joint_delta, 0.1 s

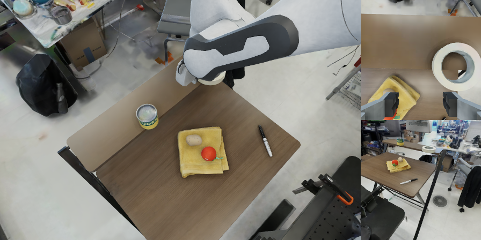R joints -3 38 1 -99 -1 138 38, 669 -23 232, 0 0 -100, 9 -100 0, 55. Camera 349 324 812, 36 -29 -89, -64 -77 -1

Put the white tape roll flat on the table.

R493594477639519452564501
